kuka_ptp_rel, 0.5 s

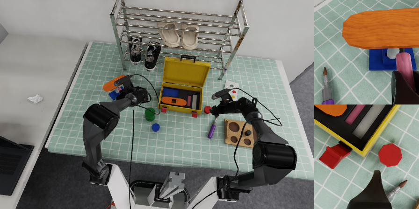R joints 0 93 -57 26 38 -51, 365 -241 103, 40 25 -88, 54 -84 1, 56. L joints -27 109 -67 60 57 -107, 409 274 96, 45 60 -66, 70 -69 -15, 16. Camera -117 40 910, 50 3 -87, 11 -99 3

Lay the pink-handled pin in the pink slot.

R: PTP_REL {A1 -1.17, A2 -14.17, A3 6.27, A4 -9.76, A5 0.98, A6 20.75}
R: GRIP(56.4)
L: PTP_REL {A1 -3.50, A2 -0.73, A3 1.03, A4 -1.01, A5 1.98, A6 -1.86}
L: GRIP(0.0)
